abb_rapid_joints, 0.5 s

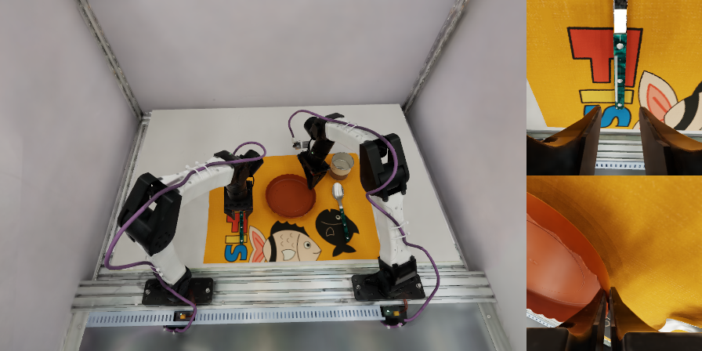R joints 21 131 104 -66 -19 -5, 344 -115 39, -18 29 -94, 41 -85 -34, 4. L joints -37 96 65 -55 -4 -39, 217 128 74, 10 1 -100, 3 -100 -1, 35. Camera -190 50 916, 55 0 -83, -2 -100 -1
T_ROB_R: MoveAbsJ [21.5,130.5,103.5,-66.1,-18.6,-5.5], vmax, fine, tool0;
T_ROB_R: g_MoveTo 4.0;
T_ROB_L: MoveAbsJ [-37.5,96.0,65.4,-55.3,-4.3,-38.6], vmax, fine, tool0;
T_ROB_L: g_MoveTo 34.9;

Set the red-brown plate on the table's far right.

T_ROB_R: MoveAbsJ [20.9,128.6,107.8,-71.6,-18.6,-6.5], vmax, fine, tool0;
T_ROB_R: g_MoveTo 0.0;
T_ROB_L: g_MoveTo 36.2;
